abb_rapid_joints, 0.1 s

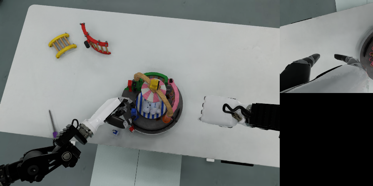R joints 134 -44 -65 108 -102 -8 27, 305 -215 109, -18 -19 -97, 23 95 -23, 30, tips -26 134 201, -32 180 214, -39 127 163, -60 130 156, -82 134 150. L joints -15 32 -30 -106 77 24 10, 324 37 65, -1 -98 -21, 100 -1 -1, 15, tips 28 118 189, 30 171 199, 37 127 148, 58 132 142, 80 136 135. Camera 184 -1 773, 29 4 -96, 9 -100 -1
T_ROB_R: MoveAbsJ [134.3,-44.4,-64.9,108.1,-101.6,-8.2,27.4], vmax, fine, tool0;
T_ROB_R: g_MoveTo 30.0;
T_ROB_R: Set_thumb [-25.5,134.0,201.2];
T_ROB_R: Set_index [-32.1,180.2,214.2];
T_ROB_R: Set_middle [-39.0,127.4,163.2];
T_ROB_R: Set_ring [-60.3,130.3,156.1];
T_ROB_R: Set_little [-81.6,133.8,150.4];
T_ROB_L: MoveAbsJ [-14.9,32.1,-29.8,-106.2,76.9,23.6,10.5], vmax, fine, tool0;
T_ROB_L: g_MoveTo 15.0;
T_ROB_L: Set_thumb [28.3,118.2,188.9];
T_ROB_L: Set_index [30.4,170.7,199.2];
T_ROB_L: Set_middle [36.9,127.0,148.2];
T_ROB_L: Set_ring [58.4,132.0,141.5];
T_ROB_L: Set_little [79.6,136.0,134.9];

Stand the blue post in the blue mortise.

T_ROB_R: g_MoveTo 35.6;
T_ROB_R: Set_thumb [-25.5,134.7,200.9];
T_ROB_R: Set_index [-32.1,179.8,214.3];
T_ROB_R: Set_middle [-38.9,127.4,163.0];
T_ROB_L: MoveAbsJ [-14.9,31.8,-29.6,-105.4,77.0,23.5,10.5], vmax, fine, tool0;
T_ROB_L: g_MoveTo 0.0;
T_ROB_L: Set_thumb [28.3,117.9,188.9];
T_ROB_L: Set_middle [36.9,127.0,148.1];
